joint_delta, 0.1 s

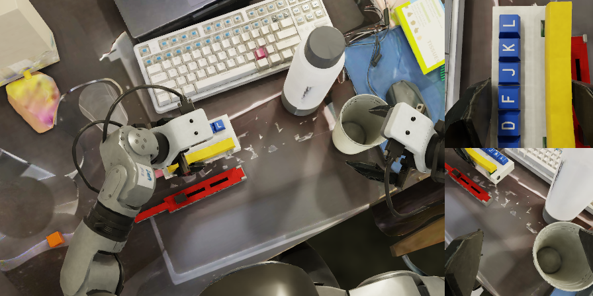R joints 8 -53 -44 -36 26 59 74, 214 -226 195, 52 58 -63, 73 -68 -2, 80. L joints -55 32 -39 3 5 49 -69, 304 12 76, 4 -56 -83, -100 -7 1, 64. Camera 108 26 984, 19 -6 -98, -30 -95 0

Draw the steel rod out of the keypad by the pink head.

R508481531504509435529500 L545515494353506599512488
